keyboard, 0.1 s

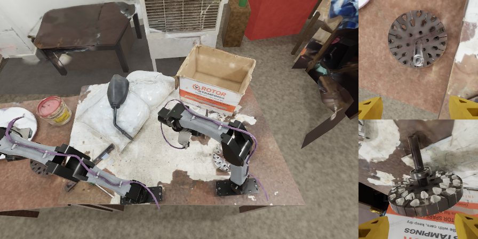R 67 817 426, 45 81 38, -83 23 51, 56. L -665 777 278, -29 94 17, 93 23 28, 56. Camera 976, -1 87 50, 100 2 0

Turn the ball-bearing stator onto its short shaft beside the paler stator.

R> f1 L> x1
